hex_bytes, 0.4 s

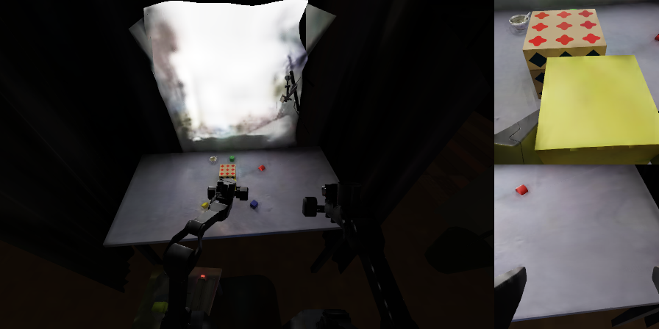R 287 599 405, 2 63 78, 100 0 -2, 86. L -78 779 603, 2 50 87, 100 1 -2, 49. Camera 877, 1 71 70, 100 -1 0

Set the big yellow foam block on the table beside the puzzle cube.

8008008008008008000005D37FD9167D48157FE94A
